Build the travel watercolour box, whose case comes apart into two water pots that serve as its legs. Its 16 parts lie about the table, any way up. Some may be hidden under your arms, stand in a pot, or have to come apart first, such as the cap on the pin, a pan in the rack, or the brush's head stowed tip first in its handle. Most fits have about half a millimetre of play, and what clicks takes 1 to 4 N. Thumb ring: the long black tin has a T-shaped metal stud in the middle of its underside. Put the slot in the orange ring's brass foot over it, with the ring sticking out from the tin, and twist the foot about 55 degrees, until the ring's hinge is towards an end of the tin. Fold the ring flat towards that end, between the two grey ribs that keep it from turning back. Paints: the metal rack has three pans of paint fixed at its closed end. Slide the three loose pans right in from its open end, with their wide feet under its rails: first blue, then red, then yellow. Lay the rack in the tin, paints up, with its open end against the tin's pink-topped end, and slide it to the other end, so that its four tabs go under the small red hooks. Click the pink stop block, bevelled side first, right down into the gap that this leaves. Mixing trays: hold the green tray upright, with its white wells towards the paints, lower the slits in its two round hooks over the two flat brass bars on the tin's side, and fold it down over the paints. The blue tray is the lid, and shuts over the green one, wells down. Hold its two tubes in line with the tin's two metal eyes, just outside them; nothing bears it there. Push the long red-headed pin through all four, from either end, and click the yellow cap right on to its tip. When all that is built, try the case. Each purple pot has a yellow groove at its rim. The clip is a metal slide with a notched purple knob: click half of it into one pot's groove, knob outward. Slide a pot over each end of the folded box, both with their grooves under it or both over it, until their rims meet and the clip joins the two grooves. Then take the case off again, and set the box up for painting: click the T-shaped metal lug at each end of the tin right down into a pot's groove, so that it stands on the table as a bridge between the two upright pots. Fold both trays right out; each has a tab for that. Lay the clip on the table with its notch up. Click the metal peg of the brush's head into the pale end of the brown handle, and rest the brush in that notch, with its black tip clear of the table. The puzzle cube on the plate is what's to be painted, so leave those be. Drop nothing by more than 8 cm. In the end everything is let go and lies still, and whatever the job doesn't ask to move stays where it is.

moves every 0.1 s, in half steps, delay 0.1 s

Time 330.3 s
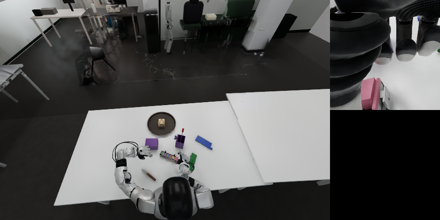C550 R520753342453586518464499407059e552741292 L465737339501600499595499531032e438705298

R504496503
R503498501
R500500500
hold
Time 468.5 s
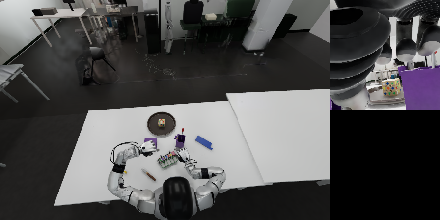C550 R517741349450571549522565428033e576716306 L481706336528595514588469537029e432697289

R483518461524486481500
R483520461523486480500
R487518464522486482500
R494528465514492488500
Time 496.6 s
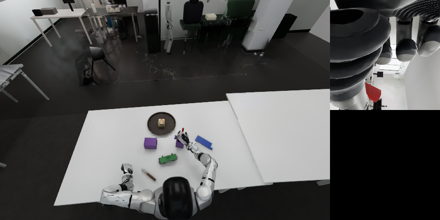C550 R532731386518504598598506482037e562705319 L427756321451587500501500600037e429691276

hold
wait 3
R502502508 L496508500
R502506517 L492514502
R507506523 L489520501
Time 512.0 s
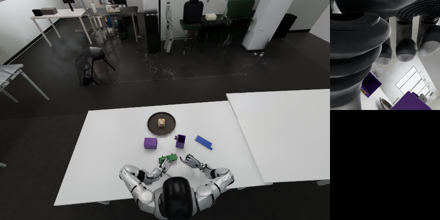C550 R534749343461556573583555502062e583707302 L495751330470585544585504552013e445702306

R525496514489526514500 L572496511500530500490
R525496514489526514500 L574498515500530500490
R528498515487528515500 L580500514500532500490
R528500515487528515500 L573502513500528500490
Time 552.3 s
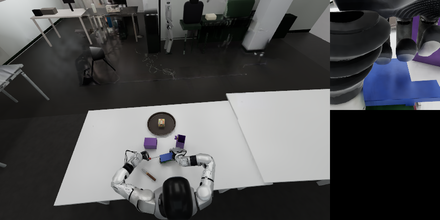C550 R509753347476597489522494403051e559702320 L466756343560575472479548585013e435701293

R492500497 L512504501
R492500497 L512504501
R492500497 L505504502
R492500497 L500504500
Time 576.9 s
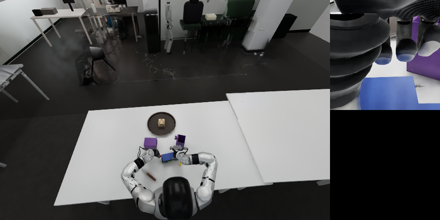C550 R512746349477597489523494403064e562696320 L486757348561574471480549585013e444705304

R550488511518474487500
R548494503521468483500
R542500495521464483500
R538502490522462482500
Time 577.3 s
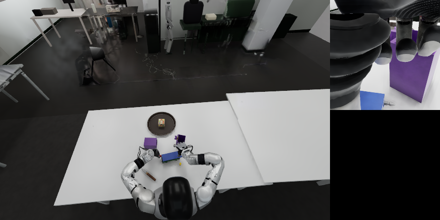C550 R520742352485599498536504407064e569690316 L486757348561574471480549585013e444705304

R530506485520462481472
R529508481522464480472
R525512479521464483489
R522512478521464483500
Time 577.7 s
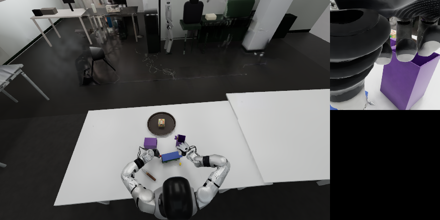C550 R526741351494599511556512418039e574687312 L486757348560574471480549585013e444705304

R519514475521462483500
R516514474522464482500e522506480
R515518472522464482500e520508481
R513518471523464484500
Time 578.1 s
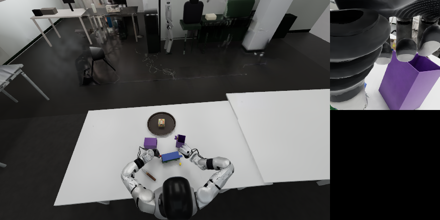C550 R530742348500597525573517434039e578686308 L486757348560574471480549585013e444705304

R512520470521464483500
R511522468521464483500
R508522467521466483500
R506522468522466485500
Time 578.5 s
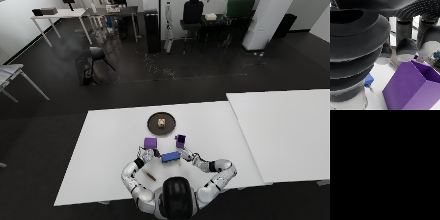C550 R531744344502592540587518454039e580687306 L486757348560574471480549585013e444705304

R505524466521466483500e520526481
R505528464521466483500e522530480
R497524468523466484500
R489518470526464485500
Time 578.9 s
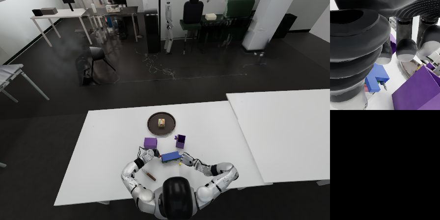C550 R532747339501585553596514475039e583690304 L486757348560574471480549585013e444705304

R490528467523466484500
R490534462521468483500
R495526471512480488500e509528491
R495522476509484491500e512528488
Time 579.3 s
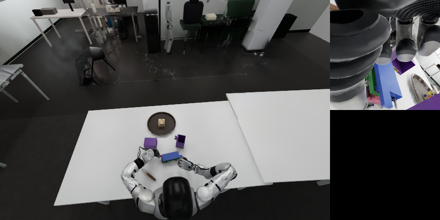C550 R529751334496576565600507497039e582694305 L486757348560574471480549585013e444705304

R488516481508486494500
R482514482508484494500
R488516481506490495500
R495516485503494496500
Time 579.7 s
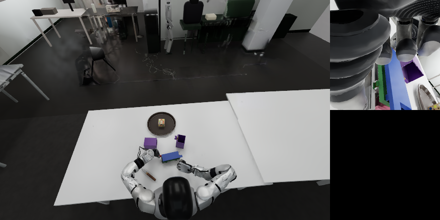C550 R527753332493571570600503507039e583697304 L486757348560574471480549585013e444705304

R497518490
R498520492496498497500
R496522493498498496500
R497522495498498496500
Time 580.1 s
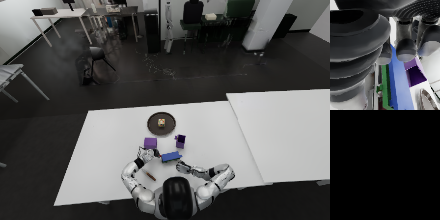C550 R526754332492569572599501510039e582699306 L486757348560574471480549585013e444705304

R499518494
R503512492e505510493
R505510491e506508490
R504508489
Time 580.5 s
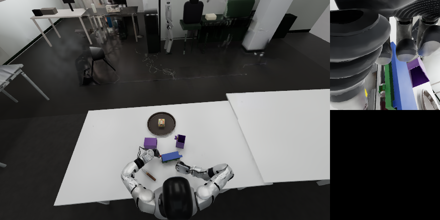C550 R525756332492569572599500511039e581701306 L486757348560574471480549585013e444705304

R502506490
R504508489
R502508490
R503506492
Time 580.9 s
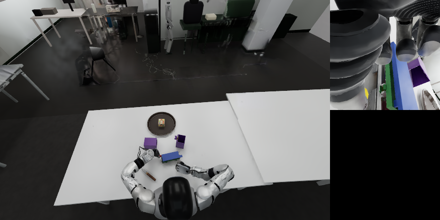C550 R525756332492569572599500511039e581701306 L486757348560574471480549585013e444705304

R502504495
hold
hold
hold
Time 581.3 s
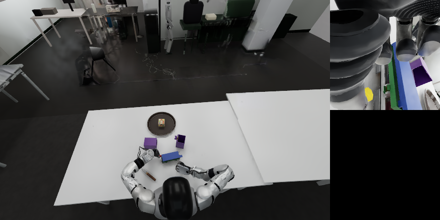C550 R525757331492570571599500511039e581701306 L486757348560574471480549585013e444705304

hold
R499508507
R498514514500498500500
R499518521
R499516525
R498514523
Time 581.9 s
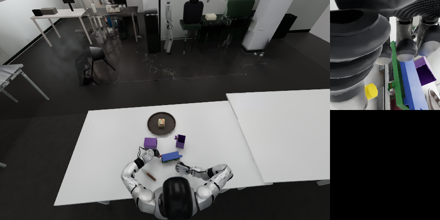C550 R525759332491570570599500513039e580703307 L486757348560574471480549585013e444705304

R500512522
R499506516
R499500512
R499496507503500501462
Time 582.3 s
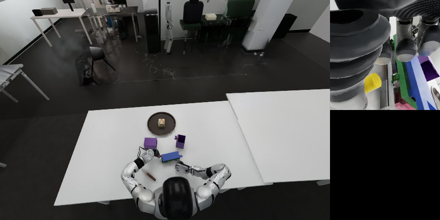C550 R525762334491571570599500513039e579705308 L486757348560574471480549585013e444705304

R499496507503500501462
R499496507503500501490
R499496507503500501490
R498496505501500502490
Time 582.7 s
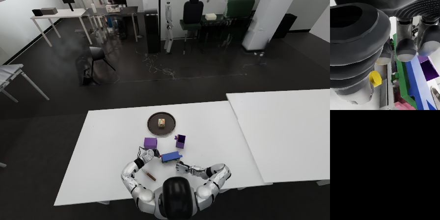C550 R525762334491570571599500513013e579704308 L486757348560574471480549585013e444705304

R500486504
R499476503
R499468498
R498470496
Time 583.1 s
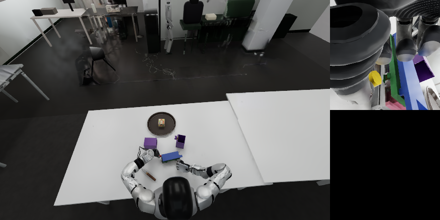C550 R525759335491570571599500512013e579703308 L486757348560574471480549585013e444705304

R498482496
R498494496
hold
hold
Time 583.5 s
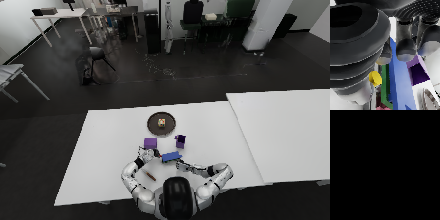C550 R525756335491570571599500513013e580700307 L486757348560574471480549585013e444705304

hold
R501482502497502504490
R502466504496502506490
R506458508488506517490
R508458512481510525490
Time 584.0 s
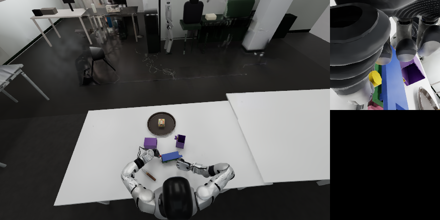C550 R526752336490571570599503511013e581698306 L486757348560574471480549585013e444705304

R511464517476514532490
R512470519475514535490
R514478524475516535490
R519482529475516535490
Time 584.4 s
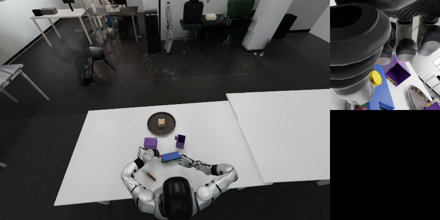C550 R528747339482577561598522502013e584695303 L486757348560574471480549585013e444705304

R519486529475518535490
R520492528475518535490
R520498526475518535490
R520500528476518537490
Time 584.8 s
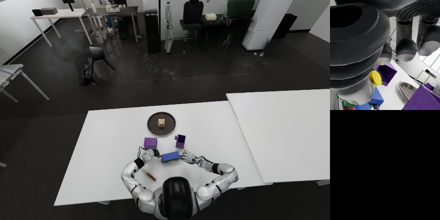C550 R530745343470581550590541487013e584695302 L486757348560574471480549585013e444705304

R519500529476520537490
R520500530476520537490
R520504532475520535490
R522506531475520535490
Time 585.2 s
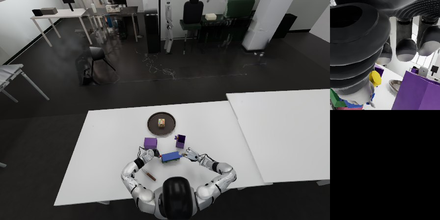C550 R533746347458581541578556471013e583698304 L486757348560574471480549585013e444705304

R522506531478520536490
R520508530478520536490
R517508530478518536490
R516508528476518537490
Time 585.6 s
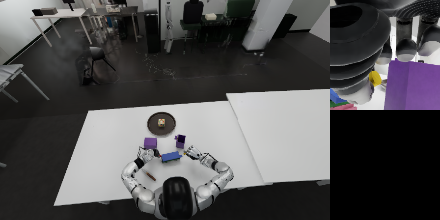C550 R536748351445576534561564454013e581703306 L486757348560574471480549585013e444705304

R514510529476518537490
R512510530478520536490
R511512530478520536490
R510514529478522536490
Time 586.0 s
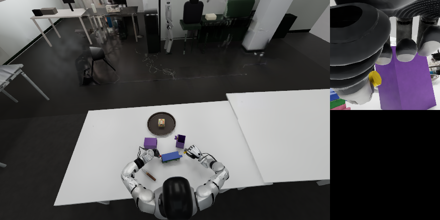C550 R536751354432568528542566438013e577710308 L486757348560574471480549585013e444705304

R506514526482518531490
R504512522486516525490
R503510519489512519490
R504504513494510510490
